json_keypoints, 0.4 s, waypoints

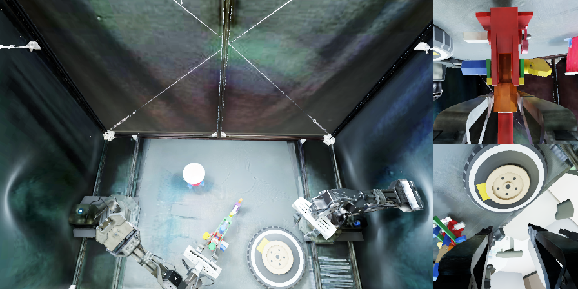R -82 -295 269, -28 14 -95, -76 -63 13, 42. L -113 16 142, 78 -47 -42, 53 84 5, 26. Camera -213 27 1238, 44 -1 -90, 1 -100 2
{"right": {"points": [-47.8, -311.3, 382.9, -58.2, -275.1, 264.9, -105.0, -314.2, 273.1]}, "left": {"points": [-206.6, 72.6, 192.3, -100.7, 35.9, 143.7, -125.4, -3.0, 141.1]}}

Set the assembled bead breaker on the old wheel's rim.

{"right": {"points": [-47.9, -311.2, 383.0, -58.1, -275.0, 264.9, -105.2, -314.2, 273.1]}, "left": {"points": [-205.1, 71.4, 211.5, -107.0, 21.2, 163.1, -117.8, 4.3, 162.8]}}
